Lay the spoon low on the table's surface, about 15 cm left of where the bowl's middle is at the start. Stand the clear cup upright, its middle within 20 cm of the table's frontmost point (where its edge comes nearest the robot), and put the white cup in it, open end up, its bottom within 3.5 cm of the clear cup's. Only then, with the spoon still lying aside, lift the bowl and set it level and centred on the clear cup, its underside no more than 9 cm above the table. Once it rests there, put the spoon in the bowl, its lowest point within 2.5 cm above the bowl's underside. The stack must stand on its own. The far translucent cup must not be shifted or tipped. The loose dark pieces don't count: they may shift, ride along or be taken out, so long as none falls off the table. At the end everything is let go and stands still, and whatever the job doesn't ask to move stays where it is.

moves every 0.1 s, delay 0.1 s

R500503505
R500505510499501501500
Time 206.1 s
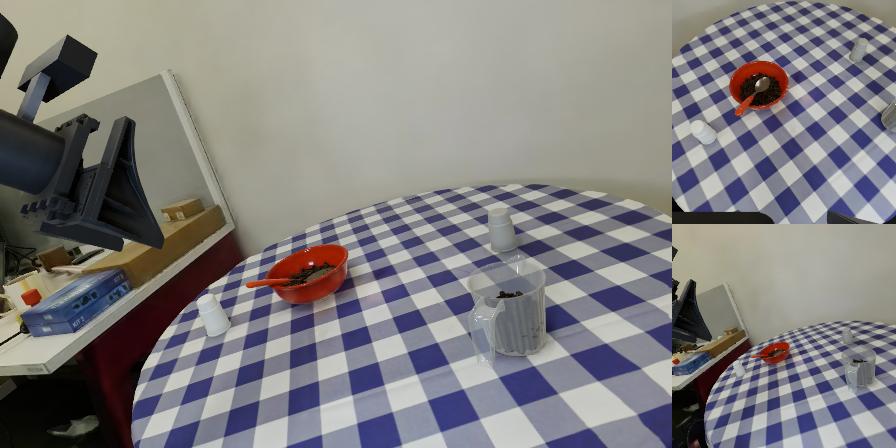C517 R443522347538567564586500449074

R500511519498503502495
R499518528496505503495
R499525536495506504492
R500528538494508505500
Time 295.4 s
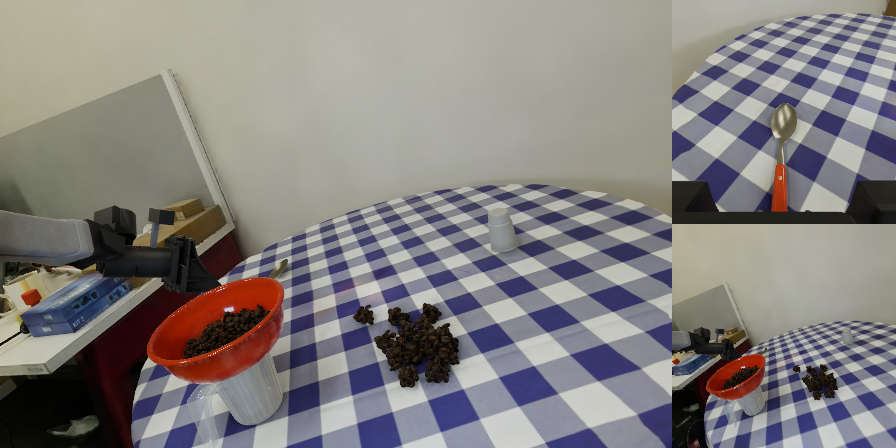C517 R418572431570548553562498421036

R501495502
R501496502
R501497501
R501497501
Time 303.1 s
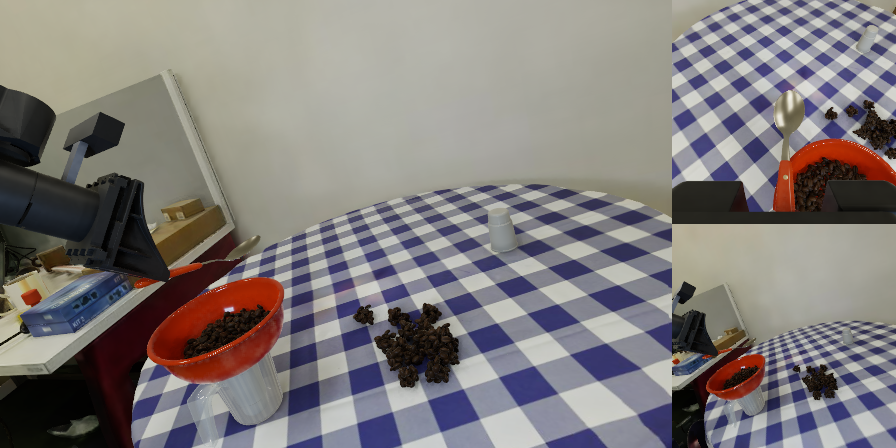C517 R437536359545567560581498442015

R504496455497489501490
R500496469498490500490
R499496472498490500490
R499496475499490500490
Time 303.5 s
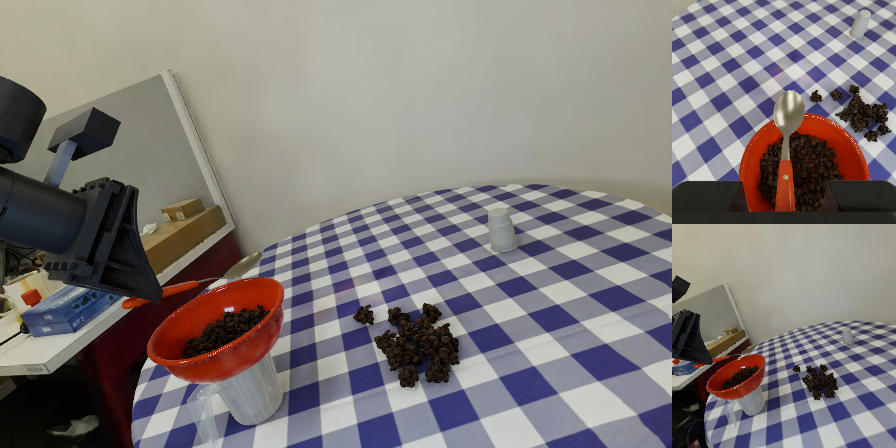C517 R441536346540570559584498446015

R500496474499491500490
R500495478500494499490
R498494483501493499490
R498494486501494498490
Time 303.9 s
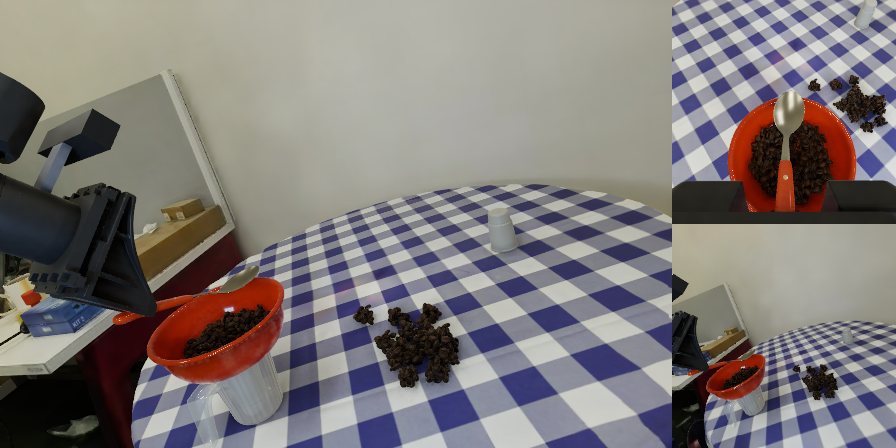C517 R441537339535573559587499450015

R499494485501495498490
R500494487501495498490
R500494488501495498490
R500494488501496498490
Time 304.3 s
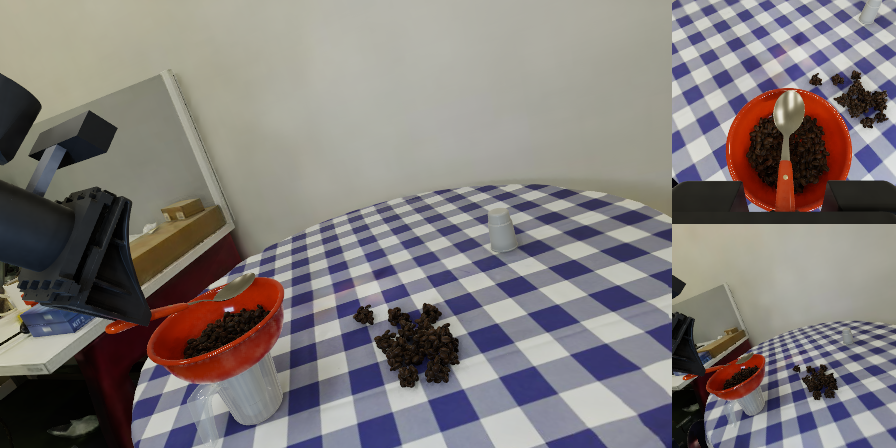C517 R442537336532574560588500453015

R499494488501496498490
R499493490501496497490
R498493493502497497490
R498494495502497497490
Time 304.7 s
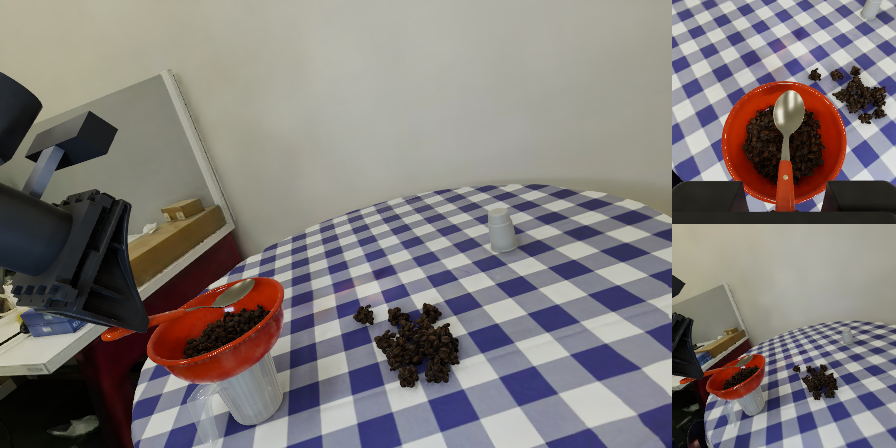C517 R442537333530575559589500455015

R498493497502498497490
R499493497502498497490
R500493497503499497490
R500492498503499497490
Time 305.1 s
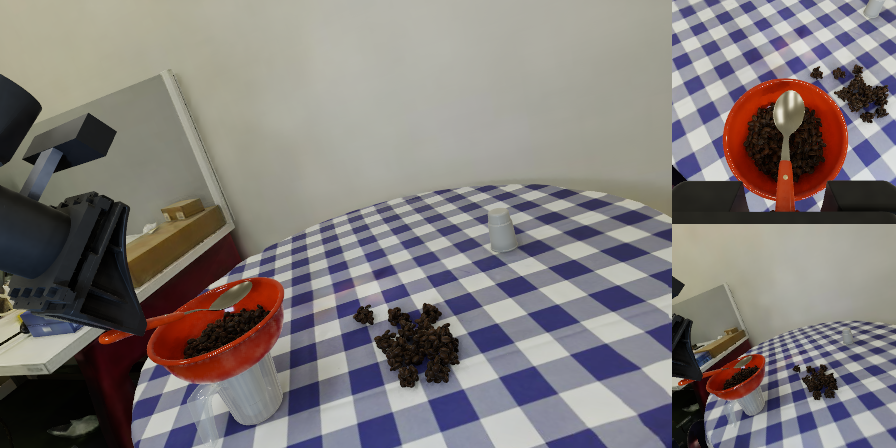C517 R442538333529575559590500456015

R500493498502499497490
R500495500
hold
hold
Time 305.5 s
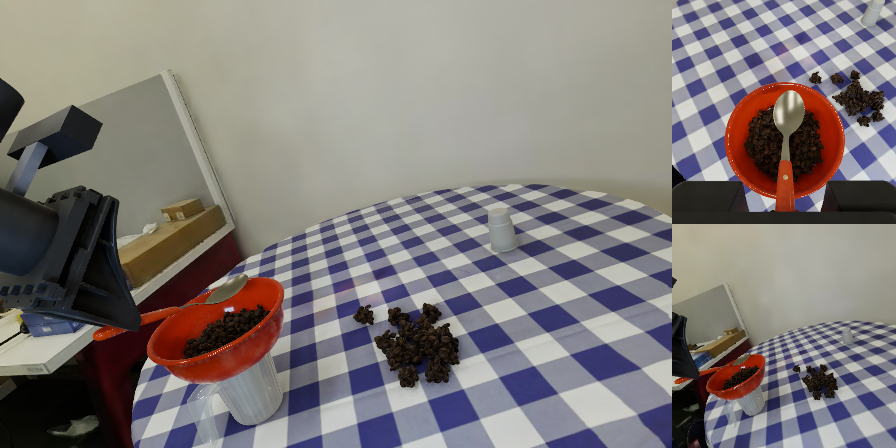C517 R442536332530573561590499457015

hold
R500503501499500501490
R500507501498501502490
R500513501496501503490
R500519501493501505490
R501525500492501505490
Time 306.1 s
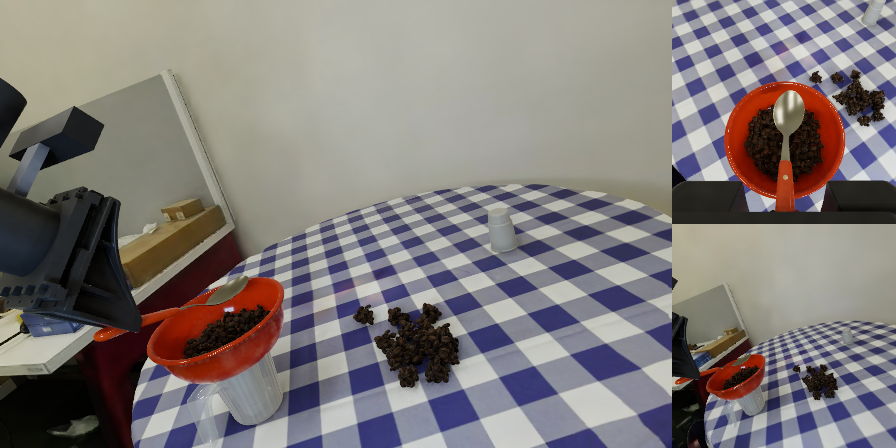C517 R442537332530574560590499457015

R501526500492502505490
R500521499494502503490
R501516501496501502490
R502511502
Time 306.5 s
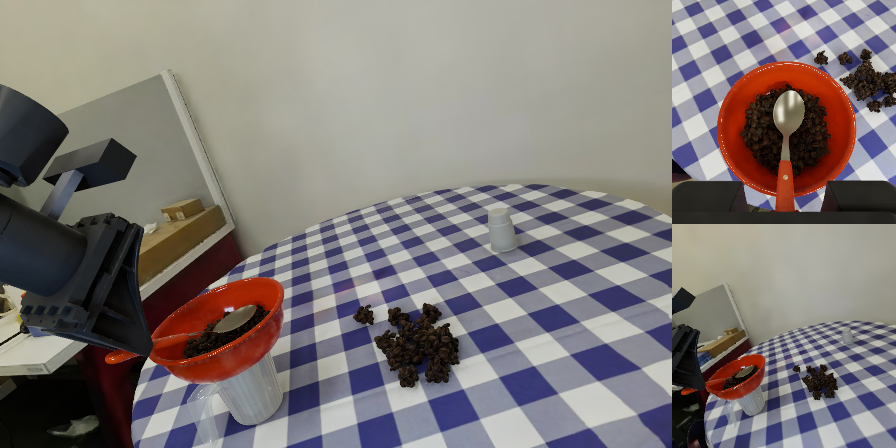C517 R441543331525580555590501457015

R503508503
R503506503
R503505503
R503505503
